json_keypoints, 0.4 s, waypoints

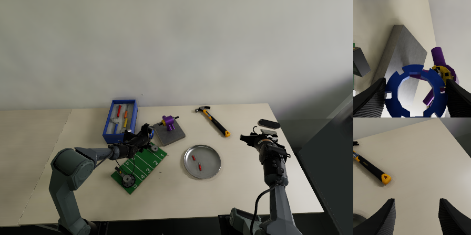R 288 -420 265, 71 -28 -65, -37 -93 -1, 47. L 436 67 119, 77 -36 -53, 45 -29 85, 62. Camera -111 -55 895, 64 -2 -77, -4 -100 0
{"right": {"points": [203.5, -386.6, 343.4, 300.6, -388.7, 265.5, 276.0, -450.8, 265.2]}, "left": {"points": [343.7, 110.6, 182.5, 454.3, 55.2, 154.1, 417.6, 78.8, 84.5]}}

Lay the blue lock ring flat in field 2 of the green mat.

{"right": {"points": [203.4, -386.5, 343.4, 300.6, -388.9, 265.6, 276.0, -450.7, 265.2]}, "left": {"points": [312.2, 116.0, 177.6, 405.4, 60.2, 122.7, 396.6, 88.6, 94.2]}}
